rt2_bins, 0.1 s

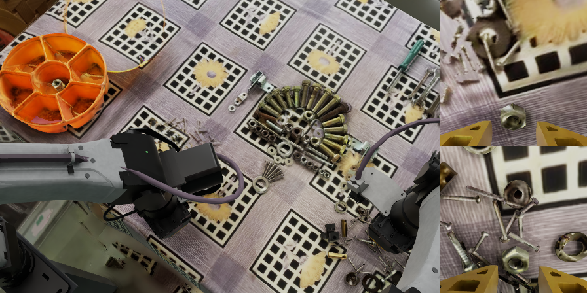R 439 -234 27, 1 -1 -100, 99 -15 1, 25. L 226 83 28, 2 -2 -100, -25 -97 1, 28. Camera 154 -91 749, 29 23 -93, 61 -79 0

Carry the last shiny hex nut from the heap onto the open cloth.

0 127 128 126 128 129 128 188 127 128 126 129 130 128 178
